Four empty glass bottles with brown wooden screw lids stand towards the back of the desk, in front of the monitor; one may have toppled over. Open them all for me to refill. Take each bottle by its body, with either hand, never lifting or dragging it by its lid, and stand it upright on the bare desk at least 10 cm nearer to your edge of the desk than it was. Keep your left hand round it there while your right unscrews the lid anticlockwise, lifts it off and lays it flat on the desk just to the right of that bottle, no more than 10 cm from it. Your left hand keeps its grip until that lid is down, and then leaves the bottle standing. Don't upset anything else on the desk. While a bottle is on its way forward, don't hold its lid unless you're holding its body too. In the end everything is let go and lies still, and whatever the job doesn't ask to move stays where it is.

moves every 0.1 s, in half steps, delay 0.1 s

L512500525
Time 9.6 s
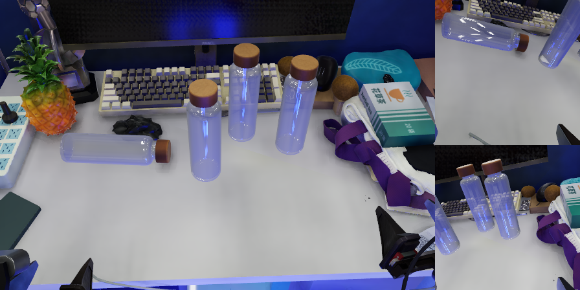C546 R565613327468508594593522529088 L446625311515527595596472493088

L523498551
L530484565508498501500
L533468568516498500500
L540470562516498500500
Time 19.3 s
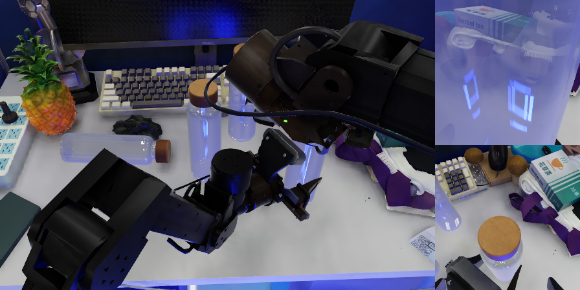C546 R535591352528563573594500465074 L543636365584513554554497416062

R510498503 L502504496
R508496501 L500504498
R508496501 L500504498
R508496501 L500504496
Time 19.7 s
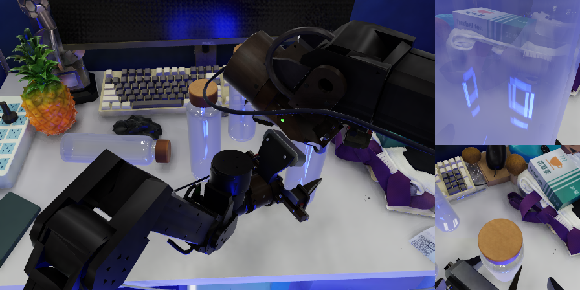C546 R535591352528563572593500464074 L543636365584512553554498416062

R508496501 L500504496
R508496501 L500504498
R508496501 L500504498
R506496499 L500504496
R504498498 L500504496
L500504496
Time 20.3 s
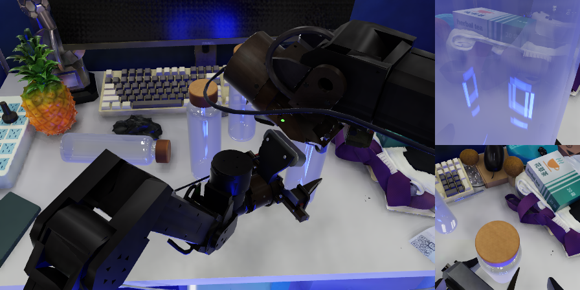C546 R536591352530562573593499463074 L543636365584512553554498416062

L500504498
L500504498
L500504498
L500504496
L500504496
L500504498
hold
L500502498
hold
L500504498
L500504498
L500504498
L500504498
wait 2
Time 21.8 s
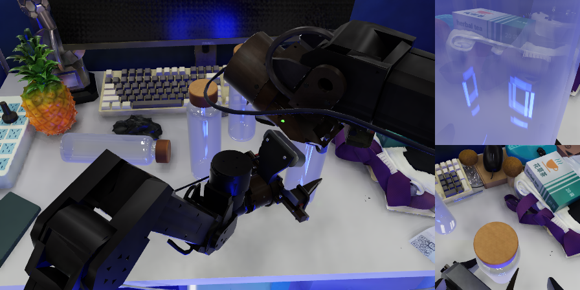C546 R536591352530562573593498463074 L543636364584511553553499416062

R506516517500510500500 L500502498
R511532531500518500500 L500500500
R514544542500524500500
R512544539500526500500
R511536535502524502500
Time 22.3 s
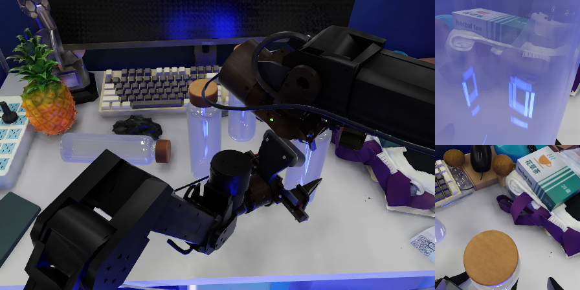C546 R538598359540562568587498451074 L543636364584511553553498415062

R511532531502520502500
R510524525502512500500
R506518521
R501508512502500500460
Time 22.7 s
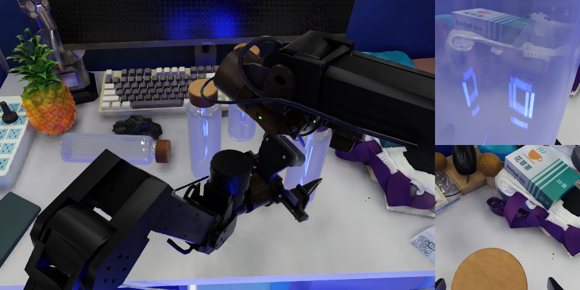C546 R540603363546561564582498443074 L543636365584511553553498415062

R499504506500500500460
R500502502500500500460
R500500502500500500460
R500500502500498500460
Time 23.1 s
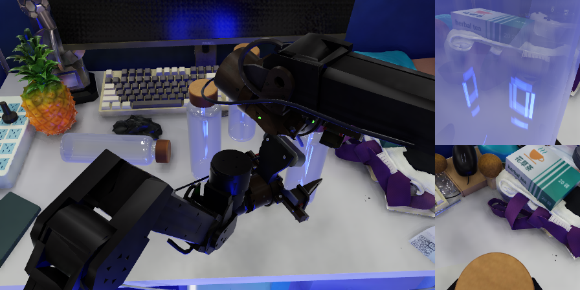C546 R540603364545561565582499443048 L543636364584512552553498415062

R500500502500498500460
R498500502500482500490
R498500502498466500490
R494500503496454500490
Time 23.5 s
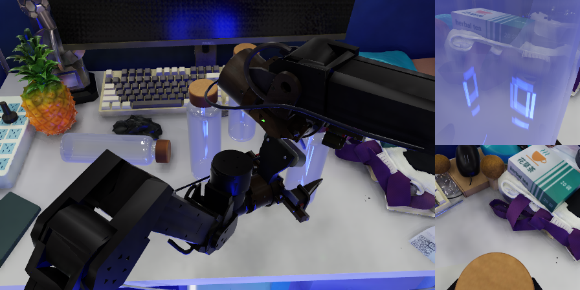C546 R540603364540561569586500450048 L544636364584512553553498415062

R491500505496450498490
R489500505498448498490
R489500505498448498490
R487500505498448498490
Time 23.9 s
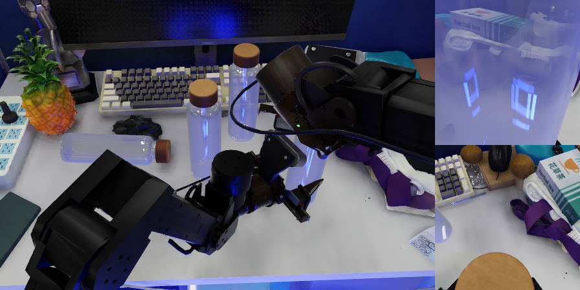C546 R540603364519561577597500476048 L544636364584512552553498415062

R487500505498450500490
R487500505498448500490
R488500503498448500490
R488500503500448500490
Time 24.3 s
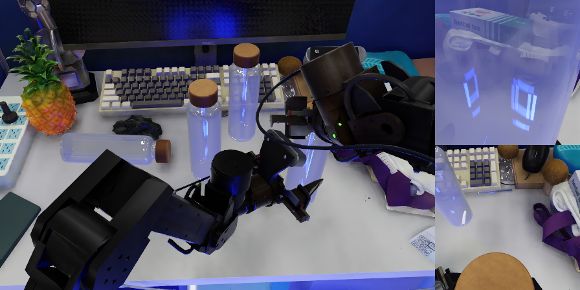C546 R540603364496563578600500505048 L544636364584512552553497415062

R488500501500448500490
R488502501500448500490
R486500501500448500490
R486500499500448500490
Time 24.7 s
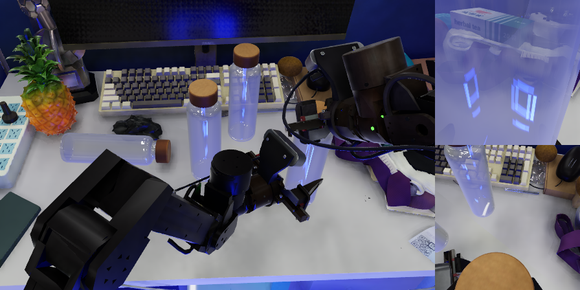C546 R539603363473563573594501534048 L544636364584512552553497415062

R488502497500448500490
R488502497502448500490
R488500495500448500490
R488496495500452500490
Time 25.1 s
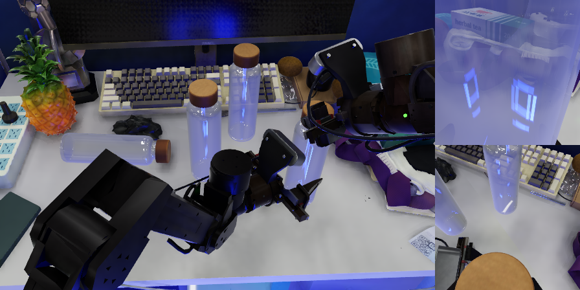C546 R539603363453563562581502559048 L543636364584512552553497415062

R488492495500456500490
R488472497502470502490
R490456497502484502490
R492446497502492502490
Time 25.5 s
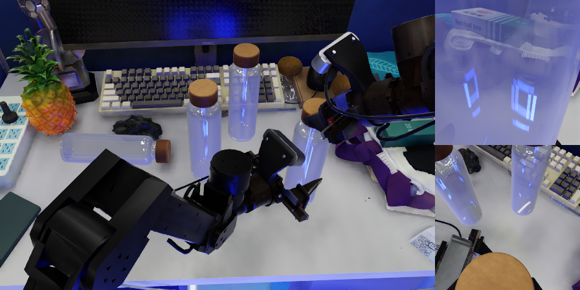C546 R539600363445564553570502571048 L543636364584512552553498415062

R494444497502494504490
R517464494502504504490
R539484488500514504490
R558496486500522504490
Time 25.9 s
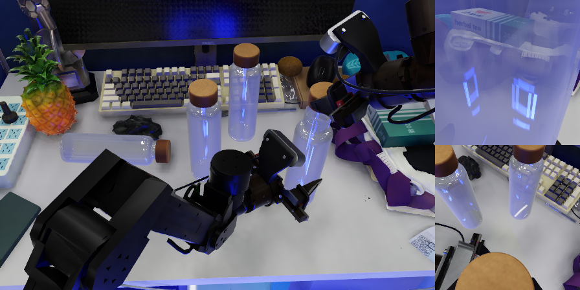C546 R543594362447565555573501568048 L543636364584512552553498415062

R564498486502526504490
R558508488504524504490
R549512493506522505490
R534526497506518505490
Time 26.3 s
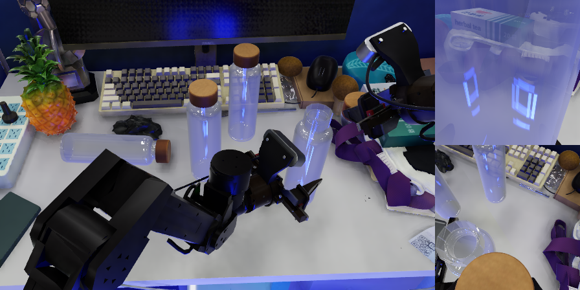C546 R555597359459565563584501554048 L543636364584512552553498415062

R524536500506516505490
R508548503506510505490
R497554508506508505490
R493558509506508505490
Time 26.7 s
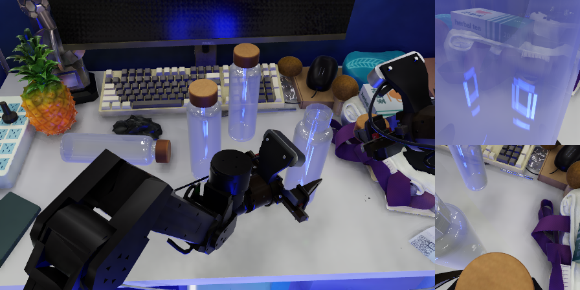C546 R560609358466566567589501545048 L543636364584512552553498415062

R491558509508508505490
R491562509506508505490
R491560511506506505490
R491560511508506505490
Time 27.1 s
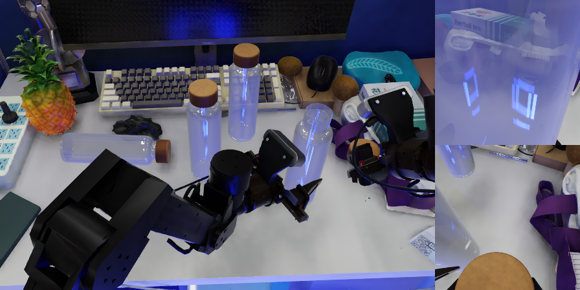C546 R560623358471566569592500538048 L543636364584512552553498415062

R491562509508508505490
R491560509508508505490
R491560511507508507490
R491554511507506507490
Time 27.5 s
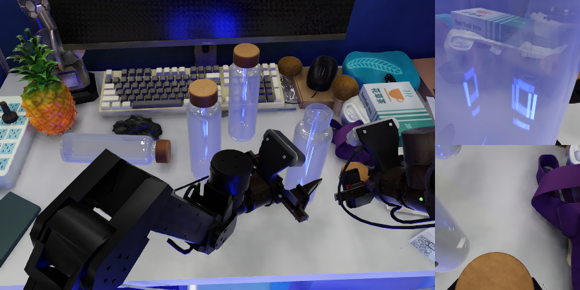C546 R560637357476566571595500532048 L543636364584512552553498415062

R491544511508502505490
R491532511508500505490
R489514509506500505490
R489510507506498505490
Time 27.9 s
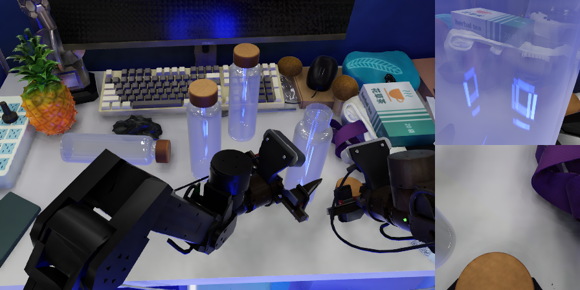C546 R561646358478565573596500529048 L543636364584512552553498415062

R489512507506498505490
R491518505
R491512505504496504490
R491508505504496504490
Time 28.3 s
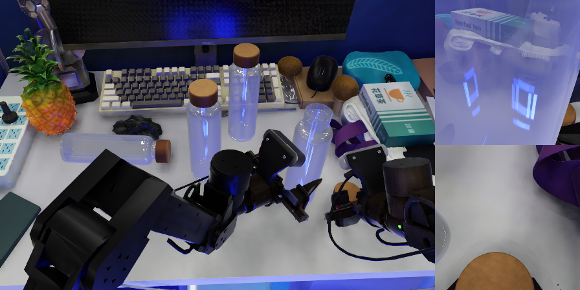C546 R560650358478564573596500529048 L543636364584512552553498415062

R489508505504496504490
R489510505504496504490
R489508505504496504490
R489502505504496504490
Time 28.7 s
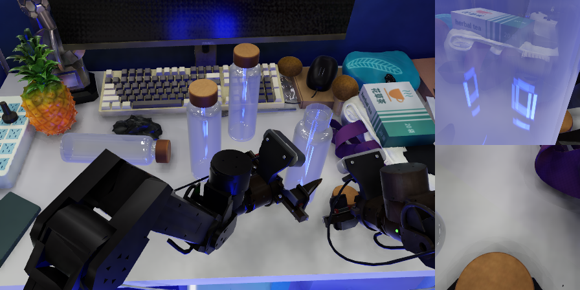C546 R560652358478564574596500529048 L543636364584512552553498415062

R490498503
R492498501
R492498501
R490498501
R490498501
R492498501
R492498501
R490498501
R490498501
R492498501
R492498501
R492498501
R492498501
R490498501
R492498501
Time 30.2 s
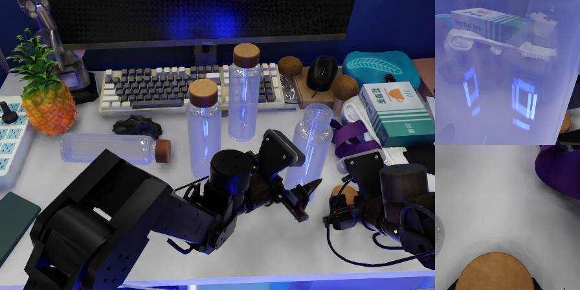C546 R560652359478563574596500529048 L543636364584512552553498415062

R494498499
R496498500
R494498501
R494498501
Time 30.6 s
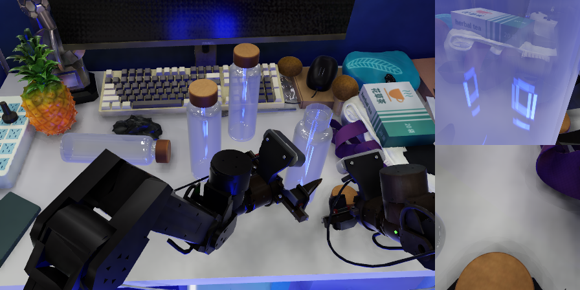C546 R560652359477563574596500529048 L543636364584512552553498415062

R494498501
R496498500
R496498500
R494498501
R494498501
R494500499500498502516
R494500499500498502516
R496498502500498502514
R496498502
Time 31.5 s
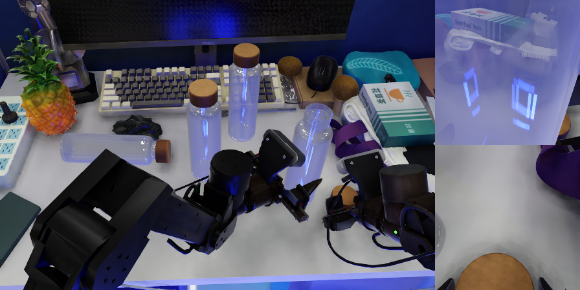C546 R560652358477563574596500529062 L543636364584512552553498415062

R494498499
R494500499
R496500500
R496472500
R496444502
R496426502502494500500 L500500500502500500526
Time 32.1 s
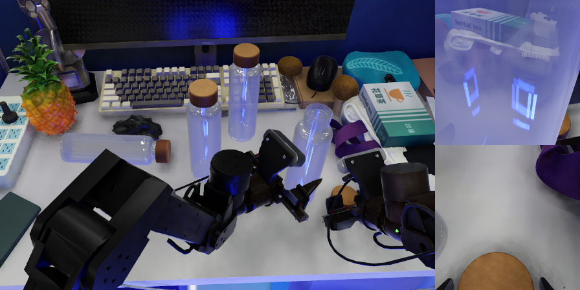C546 R560647359477563574596501529062 L543636364584512552553498415062

R496430498500492500500 L500500500502500500526
R495434493496490500500 L500498500502500500522
R496432496496490500500 L502492500504500498505
R496432496498488500500 L479488486
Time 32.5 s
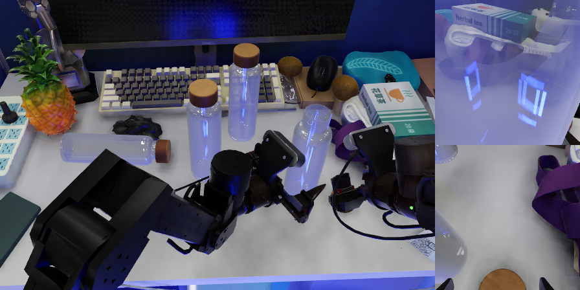C546 R559633359474562574595501533062 L543637365584514553554497416086

R496432496498488500500 L457482472
R496432496498488500500 L443470468507500495500
R496430496498488500500 L441456470511502491500
R496430496498488500500 L442460474511496493500
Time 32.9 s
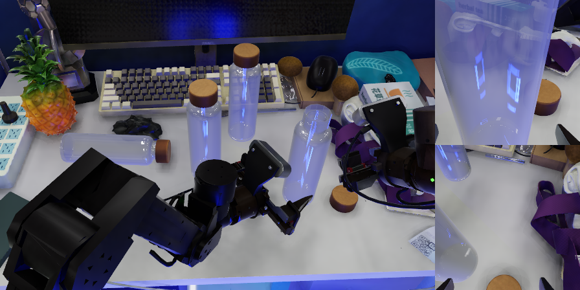C546 R559620359470563572593501538062 L533638358583516554555496416086

R494430495498486500500 L444466478509492495500
R494428495498486500500 L445468488509480495500
R495428493498486500500 L440470498509470495500
R497428494500488502500 L437472506511462495500
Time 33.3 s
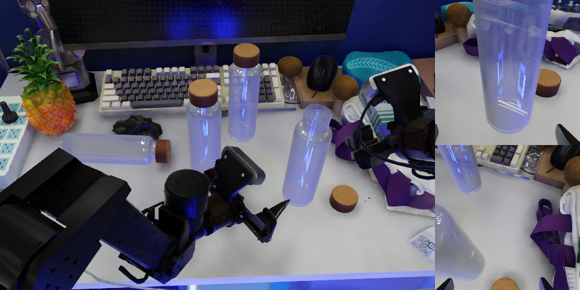C546 R559607360466563570590501543062 L522636355576516563564497423086

R497428494500488502500 L439472510511460495500
R494428495498488500500 L439474510509458493500
R494428495498486500500 L439474510509458493500
R495460493498490500500 L437474510509458495500
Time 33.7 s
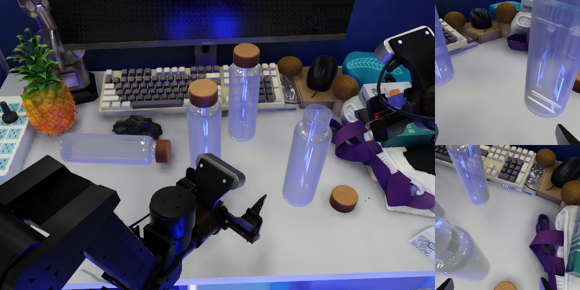C546 R559592360462562568588501548062 L510636356557516580582499442086

R497488494498494500500 L437472510509458495500
R494500495 L459474506509472495500
R494498497 L465476505507476495500
R496496500 L466478503507476495500
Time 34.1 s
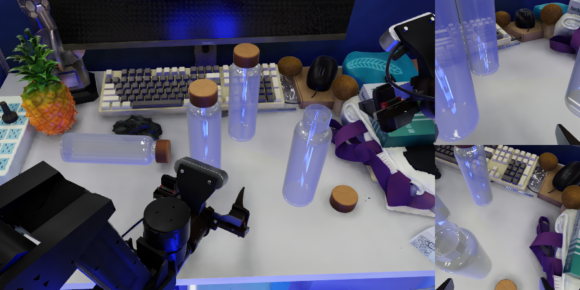C546 R559591359461563567587501549062 L501635356540515591592501460086

R496496500 L461478504507474495500
R496496500 L476480504507484495500
R496496500 L481480504507488493500
R494496499 L482480502507488495500
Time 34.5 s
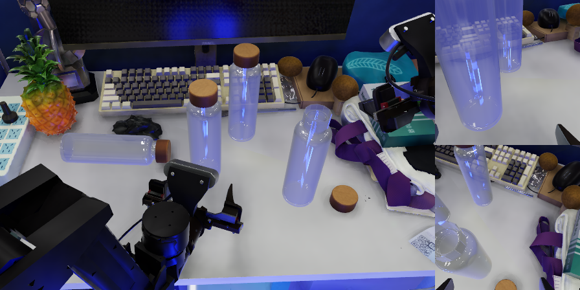C546 R559591359461563567587501549062 L495634357528515595596501471086

R494496499 L480480502507486495500
R496496500 L484480502509488495500
R496496500 L484480502507488495500
R496496500 L484480502507488495500
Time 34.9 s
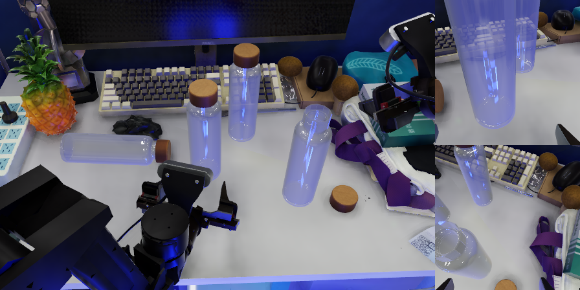C546 R559591359461563567587501549062 L492634357520514597598501479086

R494496499 L484484502507490495500
R494496499 L492486501507494495500
R496496500 L496484502507498495500
R496496500 L500486502504500496500
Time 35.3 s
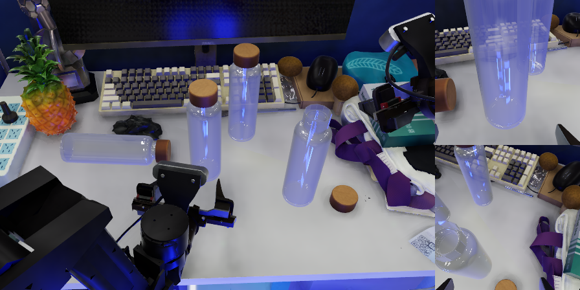C546 R559592359461563567587501549062 L490633357516513598599501484086

R496496500 L500486500504500496500
R496496500 L500486502504500496500
R496496500 L500486502504500496500
R496496500 L502486502504500496500
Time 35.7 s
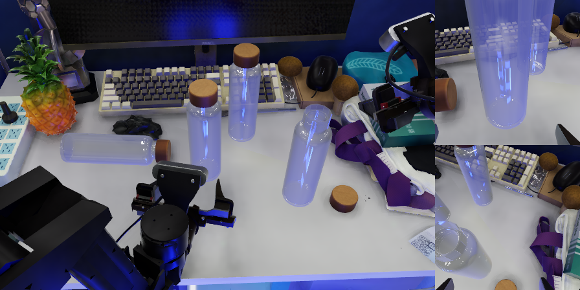C546 R559592359461563567587501550062 L490633357516514598599501484086

R496496500 L500486502506500497500
R498498500 L500484502507500495500
R498498500 L502484502507500495500
L502486502506500497500
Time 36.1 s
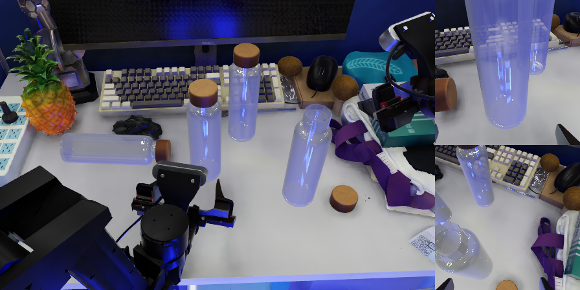C546 R559591359460563567586502550062 L490633357516513598599501484086

L500486502504500496500
L500486502504500496500
L502486502504500496500
L502486502507500495500
L502484502507500495500
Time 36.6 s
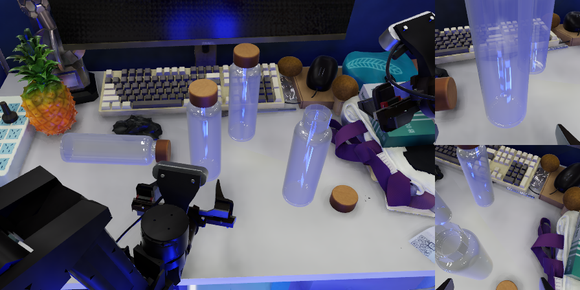C546 R559591359460563567586502550062 L490634357516514598599501484086

L502484502507500495500
L500486502504500496500
L500486502504500496500
L500486502504500496500
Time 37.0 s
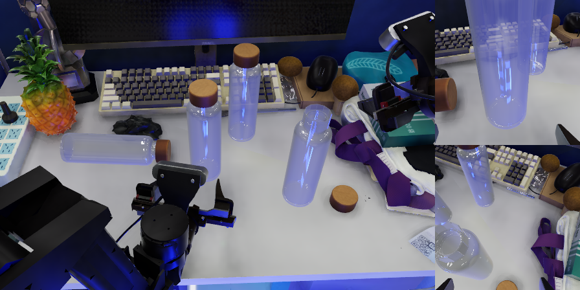C546 R559591359460563567586502550062 L490634357516514598599501484086

L502486502506500497500
L502486502507500495500
L500484502507500495500
L502486502506500497500
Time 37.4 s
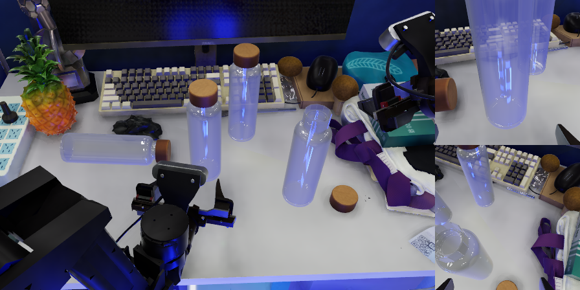C546 R559591359460563567586502550062 L490633357516513598599501484086

L502486502504500496500
L500486502504500496500
L508492525504500496500
L513496548506500497500
L516502558
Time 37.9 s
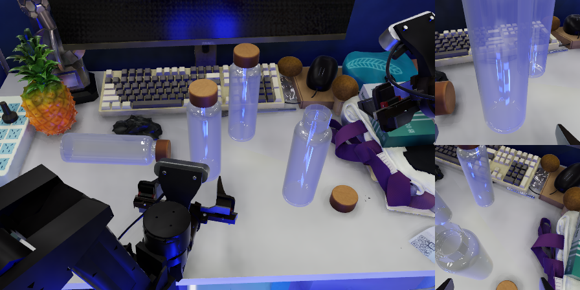C546 R559591359460563567586502550062 L491633361515512598599500485086

L514506558
L514500560
L514498560
L514496556
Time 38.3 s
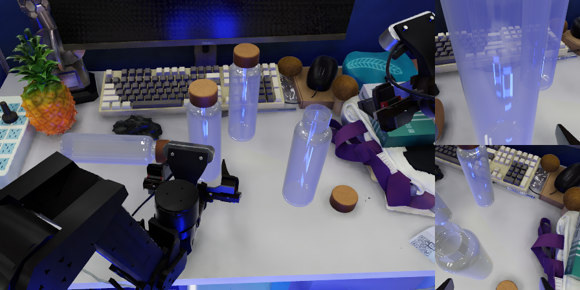C546 R559591359460563567586502550062 L493635373514512598599500486086

L513494552
L510494541
L509494531
L506494517502502498460
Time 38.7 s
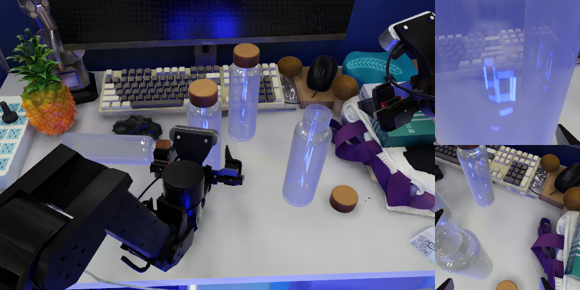C546 R559591359460563567586502550062 L494636381514513598599500486086

L505492507502502498460
L502490502504502496460
L502490502504502496460
L502488502504502498460
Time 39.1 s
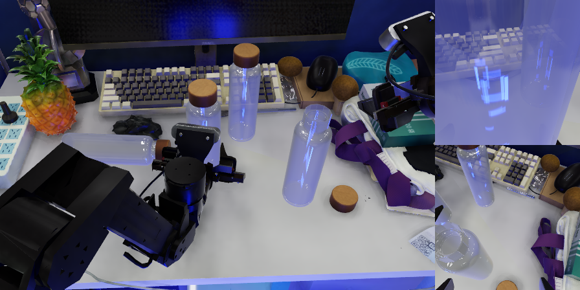C546 R559591359460563567586502550062 L495636381515513598599500485062

L502488502504502498460
R495494485498506500511 L502466498508504497490
R491486473498512500511 L505442492510506497490
R490480463498516500506 L508436477513512495490
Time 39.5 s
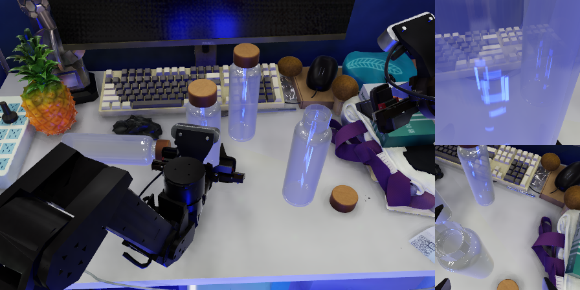C546 R557590357461564567587501549072 L494636380516515598599501484062

R494480463496520500500 L516430463517516494490
R496486463494522499500 L525438448517524492490
R495488465496522500500 L530442439517528492490
R494488463496522500500 L534446437517532490490
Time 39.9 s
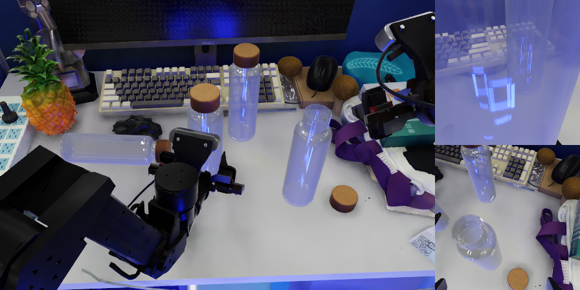C546 R554587350468565569591502540073 L497633370528516595596500472062

R494488463496522500500 L536448437517532490490
R496490463496524500500 L542448438517534490490
R498490464498524500500 L546448440517534490490
R498492464498524500500 L552450443515536489490
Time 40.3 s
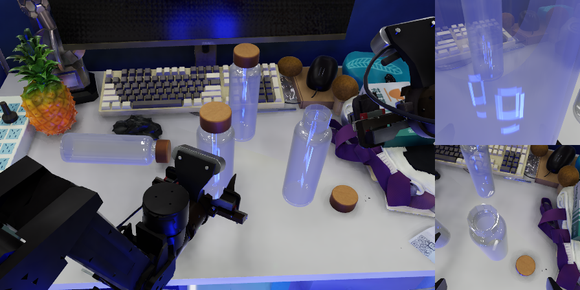C546 R552585344475567570595502532073 L502633359543516589590499456062

R498492464498524498500 L554452445515536489490
R496496463496524498500 L560452448515538489490
R498496464496524498500 L563454452515538489490
R498498462496526500500 L569454457515538489490
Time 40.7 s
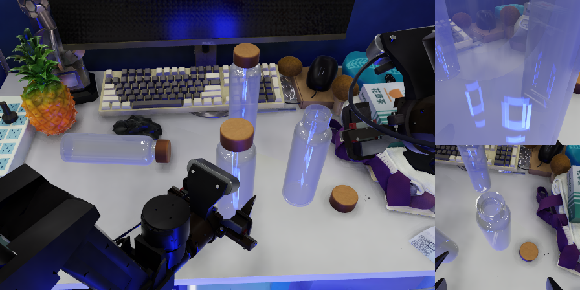C546 R548583335485568571598501520073 L513632348564516575576496436062

R498502462498526498500 L570456461515536489490
R500502464498526498500 L574458467515536489490
R500502464498526498500 L575466471513536491490
R499502466498524498500 L577472476511536493490
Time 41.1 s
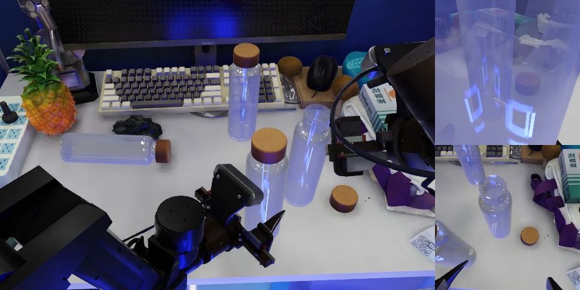C546 R546583328493570571600501508073 L525630341579513560561495421062

R501504470498524498500 L578472480511534493490
R504508478500522496500 L580474484511534491490
R505510486500520496500 L576476488509532491490
R509506495502514496500 L551474491509522493490
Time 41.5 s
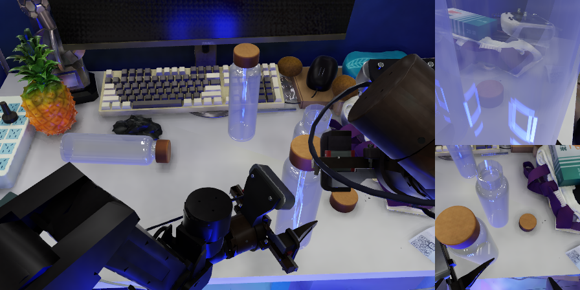C546 R544585323501572570600500498073 L539631338589513543544494411062

R508508503504510498500 L543476494511518493490
R507510507504508498500 L540478498511516493490
R507512507504508498500 L541482496511516493490
R507506507504506498500 L529478495511512491490
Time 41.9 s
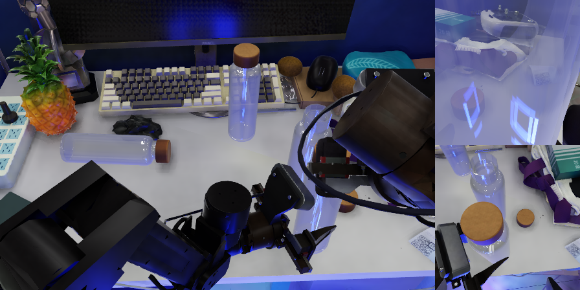C546 R544587322503572569600501495073 L546634338592514536537493407062

R507508509504504496500 L518480498511510491490
R507508511504504496500 L512482499511506493490
R507508511504504496500 L510482501511506493490
R507506511504504496500 L510482501511506493490
